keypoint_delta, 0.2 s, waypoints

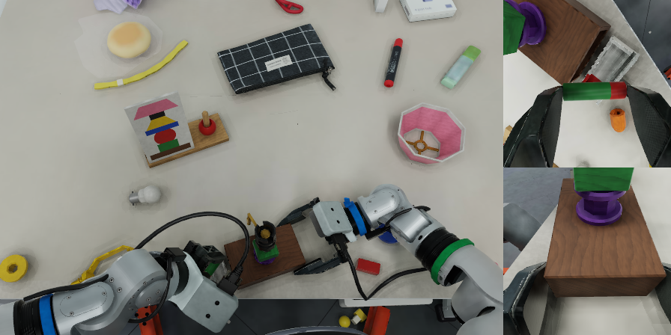R 65 654 170, -87 39 -31, -33 0 94, 77. L -63 606 124, 37 90 25, -57 43 -70, 48. Camera 671, 0 90 44, 100 0 0

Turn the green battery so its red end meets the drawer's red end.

R497499501500496494496494504 L501499499515483540476520466
